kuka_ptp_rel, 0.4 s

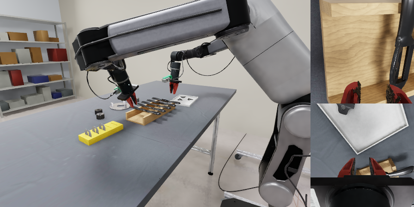R joints 25 127 -57 -17 -77 10, 375 -264 86, 6 13 -99, -87 49 1, 30. L joints -24 142 -74 3 59 -59, 412 119 96, -5 -45 -89, -9 -88 46, 18. Camera -85 760 353, 48 -82 -30, -86 -51 0

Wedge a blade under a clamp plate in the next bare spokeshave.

R: PTP_REL {A1 -0.85, A2 1.35, A3 -9.47, A4 2.89, A5 -11.18, A6 4.83}
R: GRIP(29.9)
L: PTP_REL {A1 -2.55, A2 -4.89, A3 -2.47, A4 3.48, A5 13.37, A6 5.02}
L: GRIP(19.6)
